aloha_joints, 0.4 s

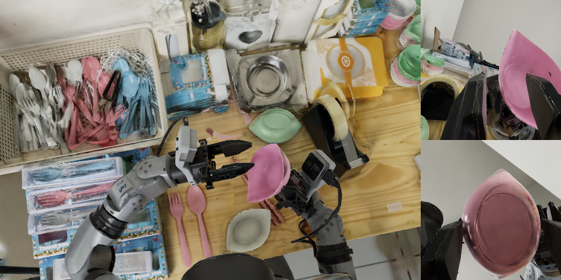R joints 0 -15 -5 -17 91 31 63, 210 -104 215, 29 48 83, 83 31 -46, 70. L joints -52 43 -36 -12 -87 21 -32, 248 -66 222, -2 -96 27, -92 12 37, 35. Camera 106 23 907, 25 -5 -97, -18 -98 0
[-0.913, 0.752, -0.621, -0.215, -1.510, 0.368, -0.560, 0.44, -0.004, -0.259, -0.084, -0.293, 1.593, 0.538, 1.104, 0.88]

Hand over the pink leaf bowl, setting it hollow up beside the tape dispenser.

[-0.974, 0.714, -0.650, -0.200, -1.531, 0.415, -0.490, 0.45, -0.004, -0.260, -0.084, -0.293, 1.595, 0.538, 1.104, 0.37]
